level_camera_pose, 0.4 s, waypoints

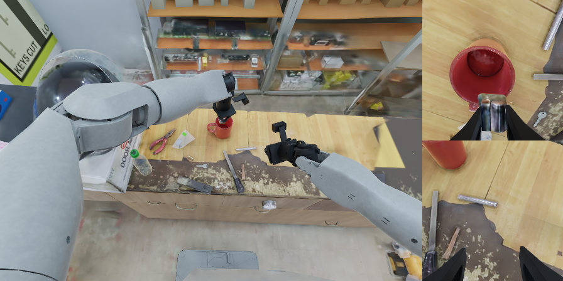R 246 717 358, -19 82 54, 95 0 32, 51. L 62 741 516, 6 100 2, 37 0 -93, 23. Base. Head 0 62. Camera 892, 1 88 48, 100 -1 0
R562679340481582554595500532051 L516685379506600502537500407023 B500500500 E500500

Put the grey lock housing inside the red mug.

R562679340481582554595500532052 L515687381503600500535499406000
